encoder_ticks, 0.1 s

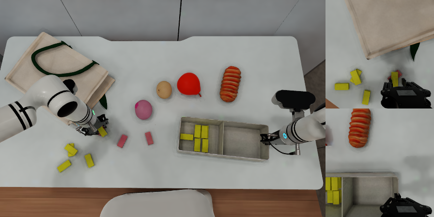R joints 84 71 -52 91 40 9 -54, 267 -343 64, 0 0 -100, -12 -99 0, 2. L joints -48 -84 146 74 -72 -63 -86, 326 224 40, 1 0 -100, 60 -80 1, 32. Camera 149 -6 841, 30 1 -96, -1 -100 -1
3007,2851,1459,3079,2501,2153,1436,2,1504,1090,3711,2887,1234,1326,1069,32

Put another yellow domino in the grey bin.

3007,2851,1459,3079,2501,2153,1436,0,1505,1088,3713,2886,1235,1327,1072,32
